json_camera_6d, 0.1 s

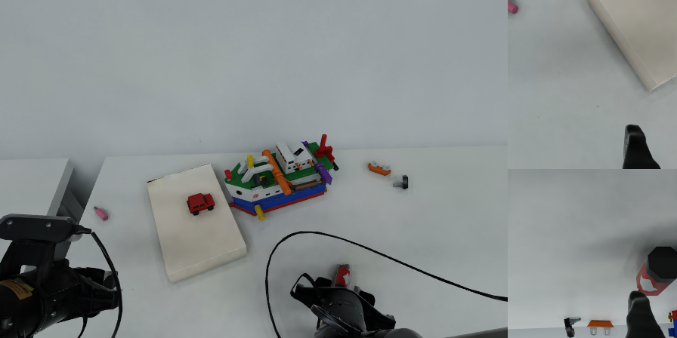R 150 207 537, 27 0 96, -93 -25 26, 38. L -215 149 430, 10 10 99, 99 7 -10, 33. Camera 585, -3 -68 -73
{"right": {"position": [0.150, 0.207, 0.537], "rotation": [-0.241, 0.969, 0.064, -0.932, -0.249, 0.264], "gripper": 0.038}, "left": {"position": [-0.215, 0.149, 0.430], "rotation": [0.083, -0.992, 0.094, 0.992, 0.073, -0.103], "gripper": 0.033}}

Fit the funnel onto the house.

{"right": {"position": [0.153, 0.207, 0.551], "rotation": [-0.238, 0.969, 0.064, -0.932, -0.247, 0.267], "gripper": 0.038}, "left": {"position": [-0.215, 0.149, 0.430], "rotation": [0.083, -0.992, 0.094, 0.992, 0.073, -0.103], "gripper": 0.034}}
